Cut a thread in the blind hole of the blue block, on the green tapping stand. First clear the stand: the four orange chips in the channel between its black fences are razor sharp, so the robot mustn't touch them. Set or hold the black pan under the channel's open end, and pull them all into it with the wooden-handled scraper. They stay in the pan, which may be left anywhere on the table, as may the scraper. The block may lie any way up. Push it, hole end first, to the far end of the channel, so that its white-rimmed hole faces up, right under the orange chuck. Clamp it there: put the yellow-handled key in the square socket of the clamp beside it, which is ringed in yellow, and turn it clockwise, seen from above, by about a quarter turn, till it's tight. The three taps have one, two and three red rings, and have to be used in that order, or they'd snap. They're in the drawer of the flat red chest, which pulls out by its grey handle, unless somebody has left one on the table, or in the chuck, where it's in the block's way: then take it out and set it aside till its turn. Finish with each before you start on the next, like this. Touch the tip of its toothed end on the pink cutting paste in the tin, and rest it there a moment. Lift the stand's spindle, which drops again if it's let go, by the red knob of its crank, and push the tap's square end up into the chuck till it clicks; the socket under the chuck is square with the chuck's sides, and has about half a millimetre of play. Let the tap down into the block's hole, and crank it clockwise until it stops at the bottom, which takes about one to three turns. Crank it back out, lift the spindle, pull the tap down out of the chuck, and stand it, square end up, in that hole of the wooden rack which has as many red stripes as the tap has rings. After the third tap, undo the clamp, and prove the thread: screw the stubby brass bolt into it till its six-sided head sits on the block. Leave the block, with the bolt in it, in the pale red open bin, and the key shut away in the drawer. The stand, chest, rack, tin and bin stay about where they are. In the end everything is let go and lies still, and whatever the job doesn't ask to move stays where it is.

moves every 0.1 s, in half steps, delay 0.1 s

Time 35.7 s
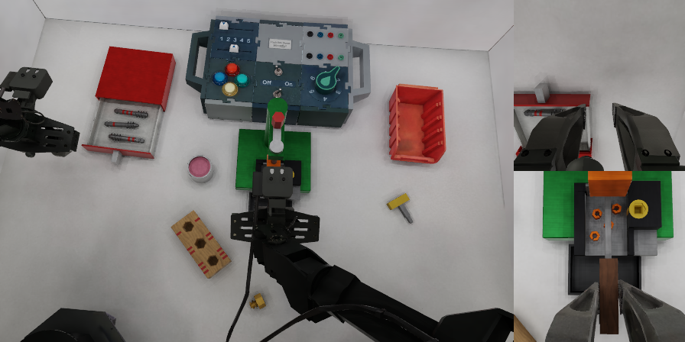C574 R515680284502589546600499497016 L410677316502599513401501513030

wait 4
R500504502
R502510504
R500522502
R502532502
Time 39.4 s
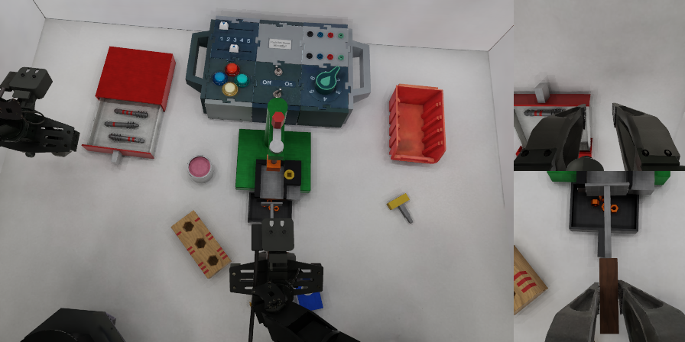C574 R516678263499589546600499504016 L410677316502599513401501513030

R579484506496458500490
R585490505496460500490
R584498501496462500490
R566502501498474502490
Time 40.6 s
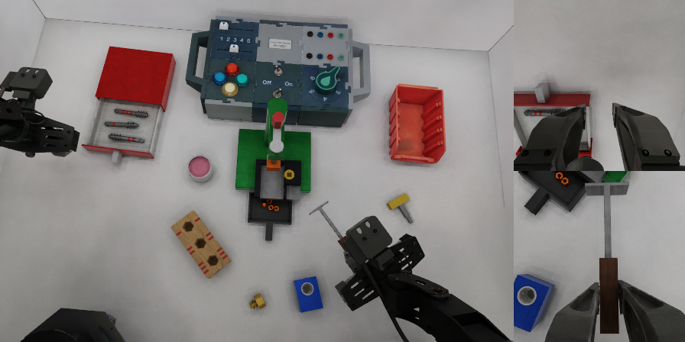C574 R555674264475587543581494558016 L410677316502599513401501513030

R556516497502498504490
R560526497502494504490
R572534496500496504490
R560548493497496510490
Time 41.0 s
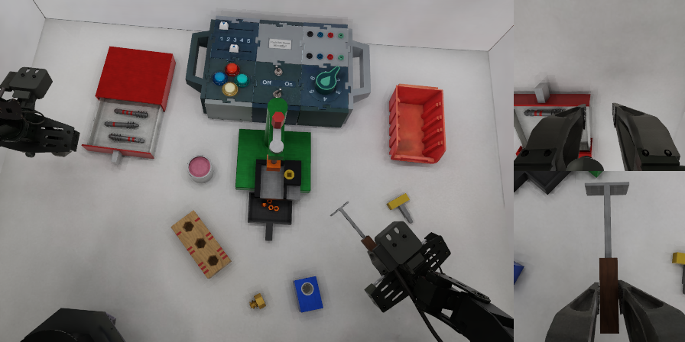C574 R564676264474585546578491562016 L410677316502599513401501513030

R544556494493494515490
R532554495493496515490
R527542506495498512490
R516530505497500510490
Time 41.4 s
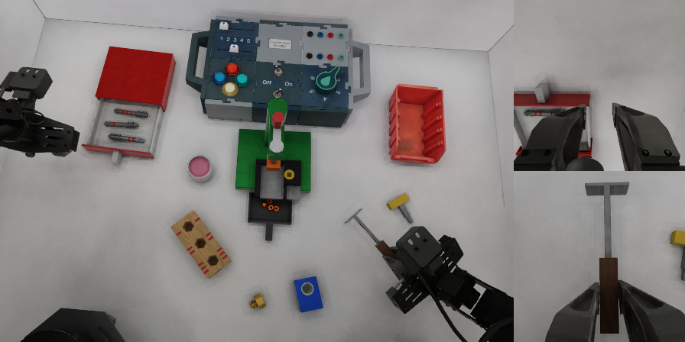C574 R572684263467585542575497566016 L410677316502599513401501513030

R510528503499500508490
R506528503
R504526504
R504522506498506502490
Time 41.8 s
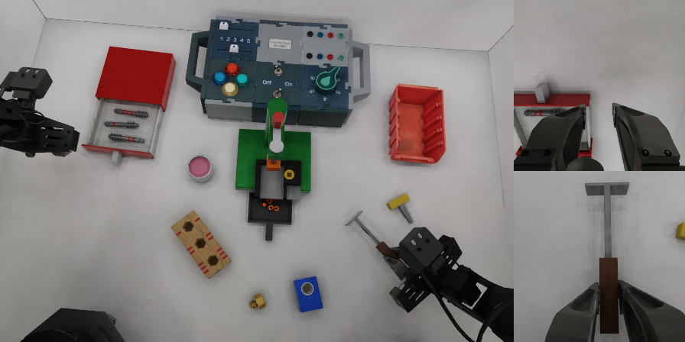C574 R574689263464584540574499568016 L410677316502599513401501513030

R504522504498506502490
R504522504
R502522504
R502518502
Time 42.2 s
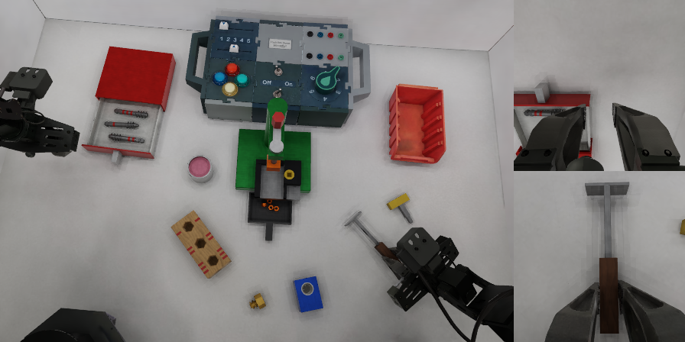C574 R574692263465584540574499567016 L410677316502599513401501513030

R502512502
R502506504
R502504504
R502504502
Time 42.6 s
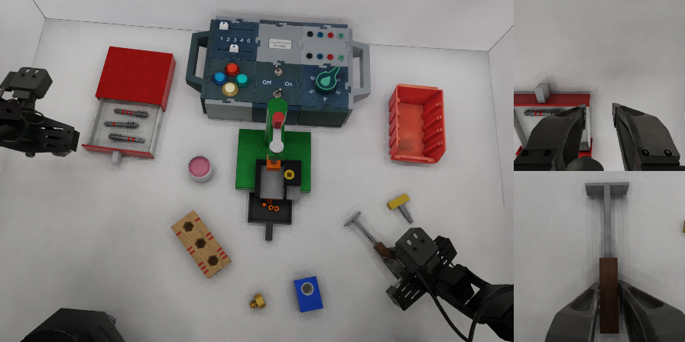C574 R574693263464584540574499567016 L410677316502599513401501513030

R502504502
R502504502
hold
hold
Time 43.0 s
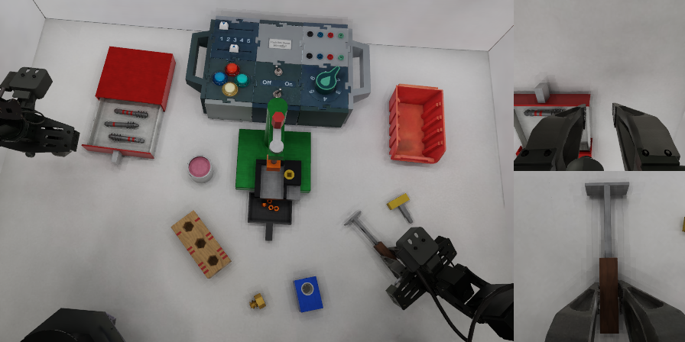C574 R574694263464584541575500566016 L410677316502599513401501513030

hold
hold
R500500500500500500540
R500500500500500500540
R500500500500500500540
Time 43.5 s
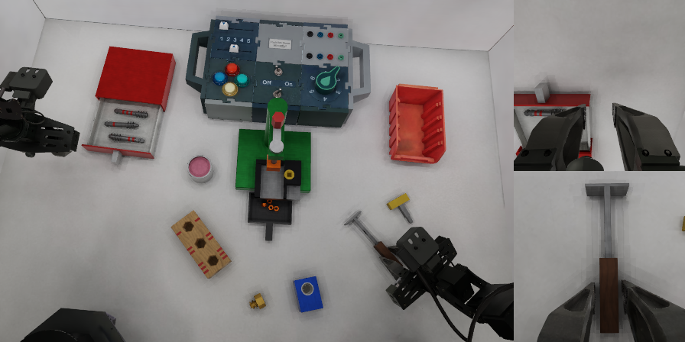C574 R574694263464584541575500566033 L410677316502599513401501513030

R500500498500500500521
R502460494500500500508
R505422488
R491410493512510501500
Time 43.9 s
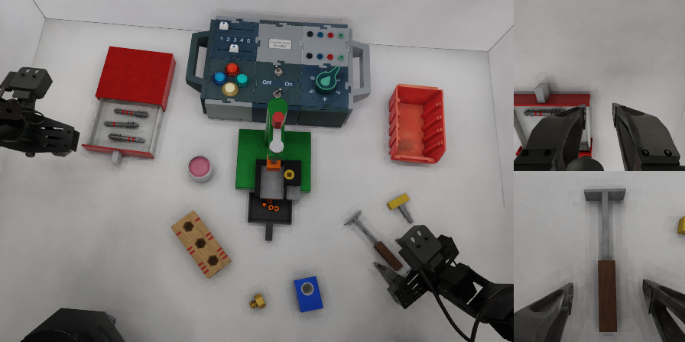C574 R574690264464583541576501565063 L410677316502599513401501513030

R474420498522516502500
R448424506529518510500
R433422514531518515500
R427420518534514521500
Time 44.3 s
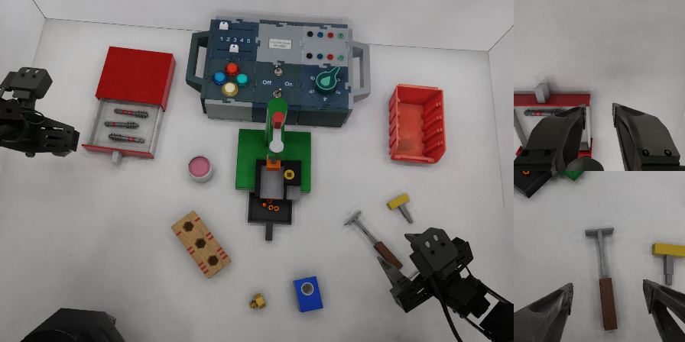C574 R570675265466575556582495556064 L410677316502599513401501513030

R427422518532512523500
R429420520530512528500
R427422520529510530500
R427432520525508534500
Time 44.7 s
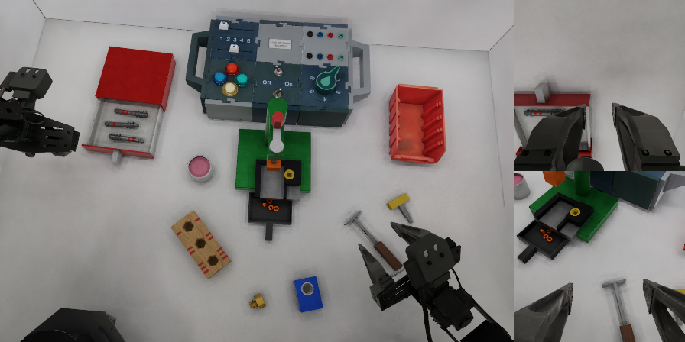C574 R558660270462557573587496549064 L410677316502599513401501513030

R427444518523508536500
R425468516507510534500
R421492515490508529500
R443500511488506519500
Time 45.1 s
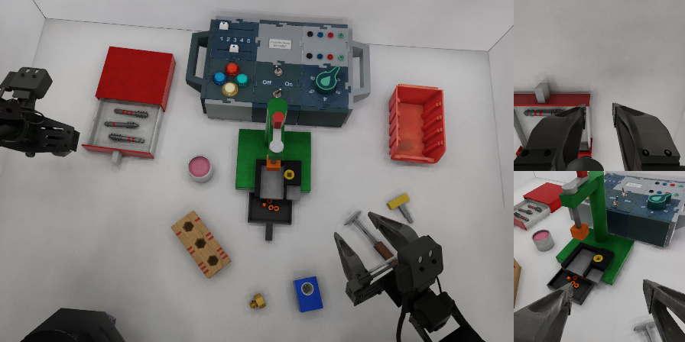C574 R545651273455541580589509545064 L410677316502599513401501513030

R445516511485506511500
R442536507481510508500
R430540506481508508500
R437548489480514506500
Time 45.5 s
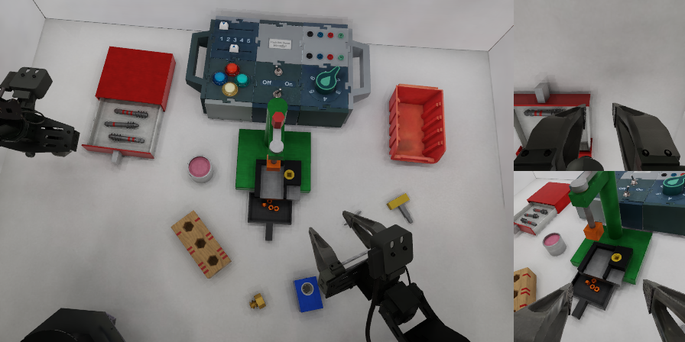C574 R535655274456546577590520539064 L410677316502599513401501513030

R448554476482520503500
R462544473488516501500
R481540459490512497500
R498538448489512491500
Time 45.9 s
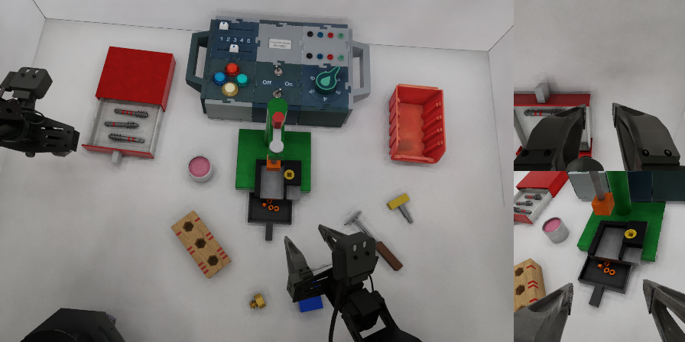C574 R528664270463553576593525528064 L410677316502599513401501513030

R503540438487510489500
R510542429489508485500
R518544426492508481500
R520542428494504480500
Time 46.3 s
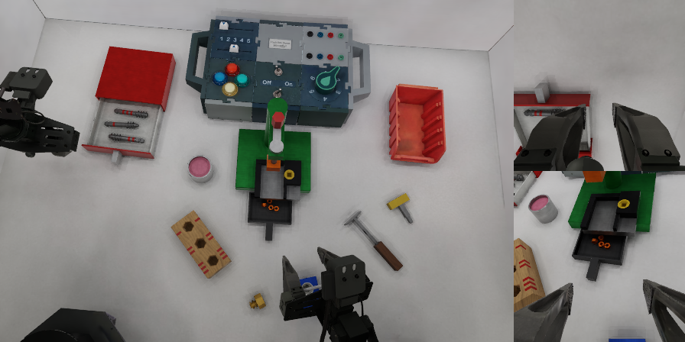C574 R528670260472560575596521520064 L410677316502599513401501513030

R518528448497502484500
R519522460499502486500
R519522464501500484500
R515520463503498484500
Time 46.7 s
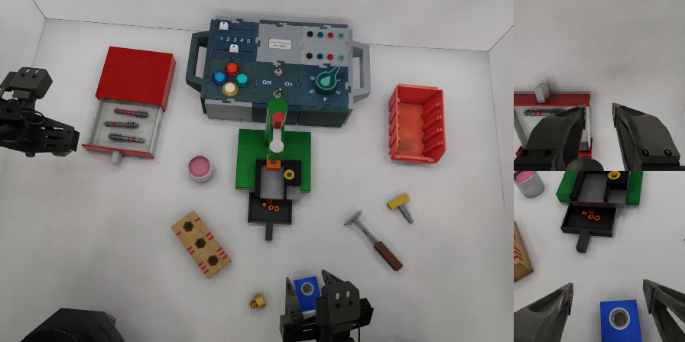C574 R530676252479564574598512517064 L410677316502599513401501513030

R509516467503496488500
R510514475501498490500
R506512479501498492500
R505510482502498494500
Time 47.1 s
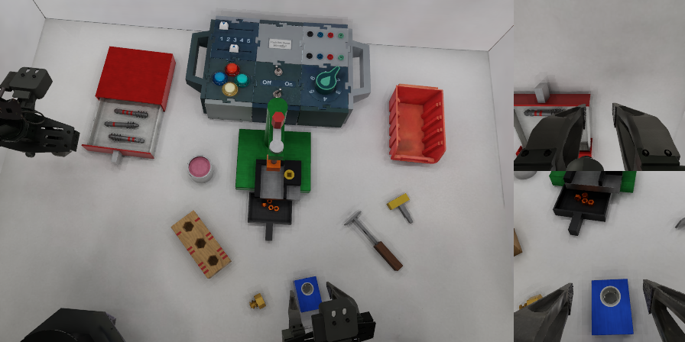C574 R532679247483565575598505518064 L410677316502599513401501513030

R501508482502498494500
R501508482
R499506484500498496500
R497504488
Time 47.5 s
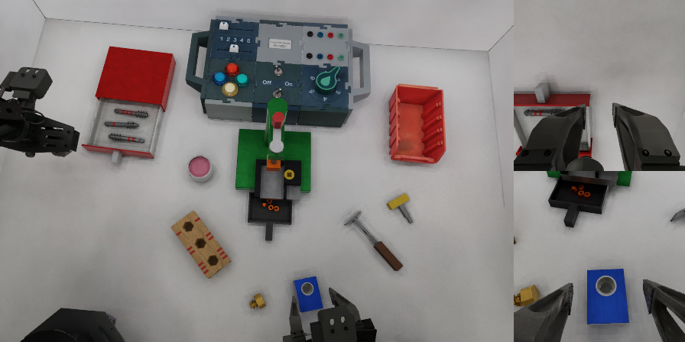C574 R533680244486565575598501518064 L410677316502599513401501513030

R497502492
R498502494
R496502494
R498502496
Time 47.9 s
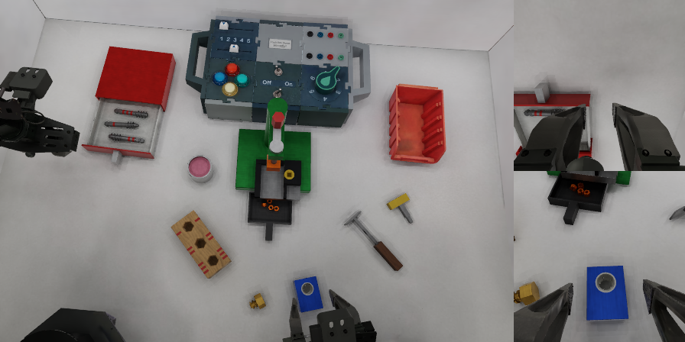C574 R533680243486565575598500518064 L410677316503599513401501513030

hold
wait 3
R498516498
R498528500
R500532500
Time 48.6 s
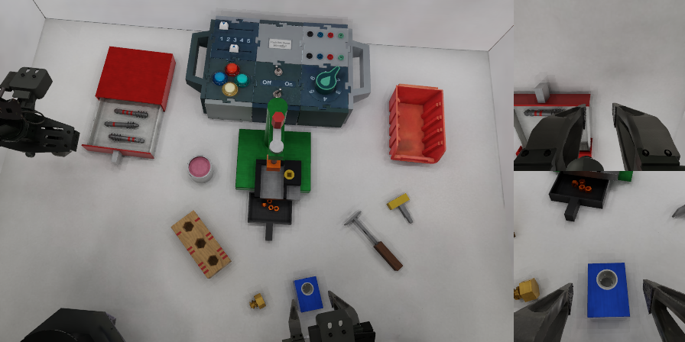C574 R533682243486565575598500518064 L410677316502599513401501513030

R502520502
R500516502
R500514502
R500516502
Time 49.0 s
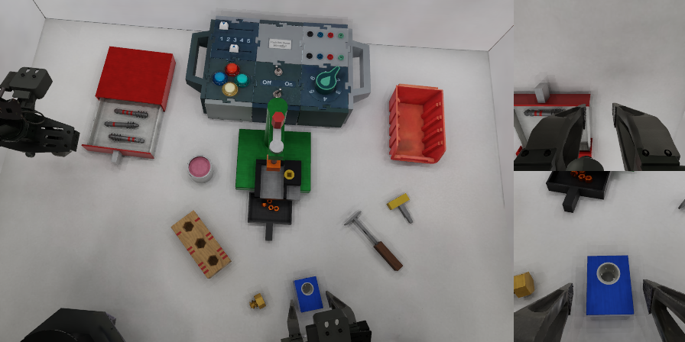C574 R533687243485565574598500519064 L410677316502599513401501513030

R502514504
R500514504
R502514504
R504510504502504500500
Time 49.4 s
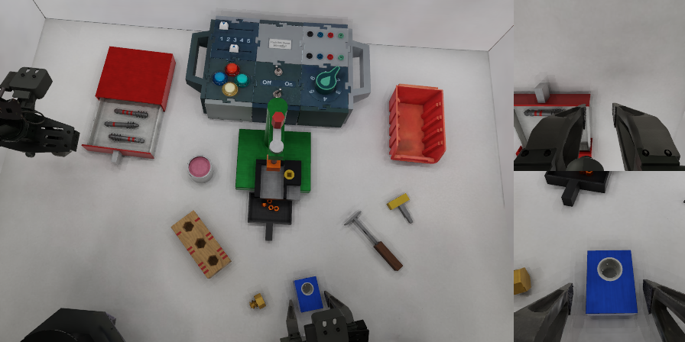C574 R533690243485565574598500520064 L410677316502599513401501513030

R502504504
R502500504
R502498504
R502498502
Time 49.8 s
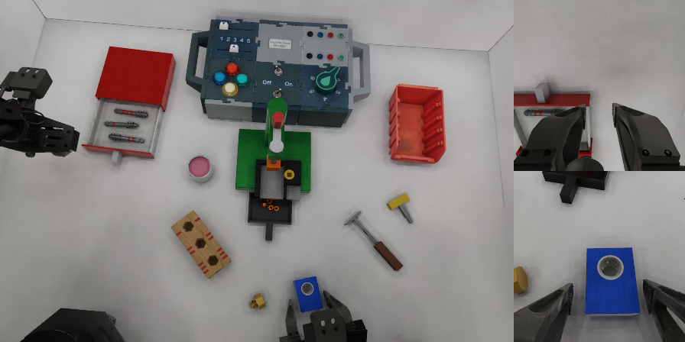C574 R533691243486565575598499519064 L410677316502599513401501513030

R502498502
R502498502
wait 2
R502498502500500500460
R502500500500500500460
R502500500500500500460
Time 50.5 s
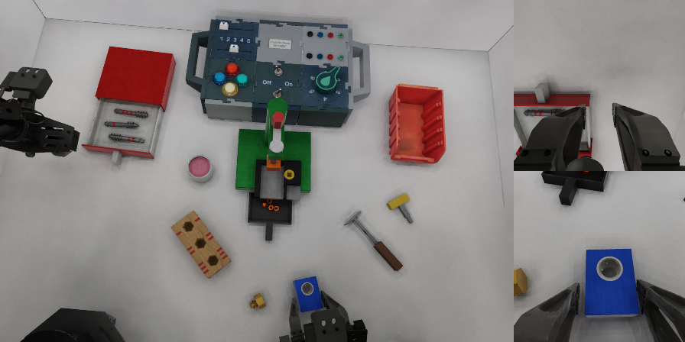C574 R533691243486565575598500518048 L410677316502599513401501513030

R502500500500500500460
R500500500500500500460
R502500500500500500460
hold
